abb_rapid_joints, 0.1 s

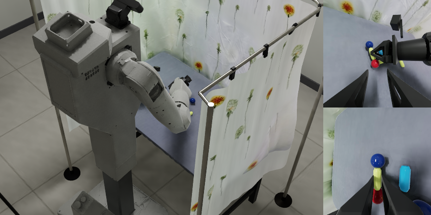R joints -23 -10 48 60 -76 -32 -19, 596 78 35, 35 48 -80, 4 -86 -50, 18. L joints 0 32 -33 -89 54 21 1, 523 118 94, 62 -52 -59, -31 -85 44, 45. Torso joints -127. Base. Head 0 57. Camera -999 -1181 1989, 53 45 -72, 65 -76 0
T_ROB_R: MoveAbsJ [-23.2,-10.3,48.3,60.0,-75.9,-32.3,-18.7], vmax, fine, tool0;
T_ROB_R: g_MoveTo 17.6;
T_ROB_L: MoveAbsJ [-0.3,32.4,-33.0,-88.9,54.5,20.8,0.8], vmax, fine, tool0;
T_ROB_L: g_MoveTo 44.6;
Set_torso [-126.9];
Set_base [0.0,0.0,0.0];
Set_head [0.0,56.9];

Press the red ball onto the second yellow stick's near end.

T_ROB_R: MoveAbsJ [-23.7,-9.3,48.6,59.9,-75.6,-33.0,-22.2], vmax, fine, tool0;
T_ROB_R: g_MoveTo 3.5;
T_ROB_L: MoveAbsJ [-1.8,31.9,-32.4,-90.1,53.8,19.3,-3.0], vmax, fine, tool0;
T_ROB_L: g_MoveTo 46.0;
